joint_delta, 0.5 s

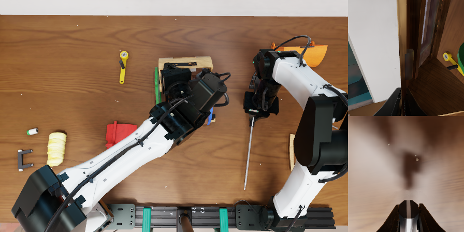R joints 4 119 83 -71 -2 15, 310 -229 41, -28 1 -96, -21 -98 5, 15. L joints -49 93 68 -17 -59 57, 382 53 244, 90 30 -32, -33 -2 -94, 3. Camera 63 34 786, 32 0 -95, 1 -100 0

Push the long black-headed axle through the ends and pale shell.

R498485515494501499485 L500500500500500501497
